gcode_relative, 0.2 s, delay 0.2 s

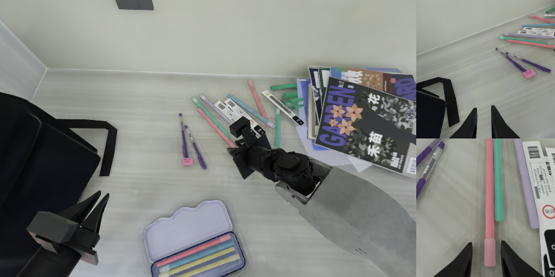R 523 -19 14, 53 48 -70, 67 -74 0, 28. L 349 241 159, 90 -20 -39, -29 -93 -21, 14. Camera 304 37 550, 41 3 -91, 6 -100 -1

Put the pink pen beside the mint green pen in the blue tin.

T1 G91 G1 X0.8 Y0.5 Z1.0 A0.0 B0.0 C0.0 S29.1
T2 G91 G1 X0.0 Y0.0 Z0.0 A0.0 B0.0 C0.0 S13.5
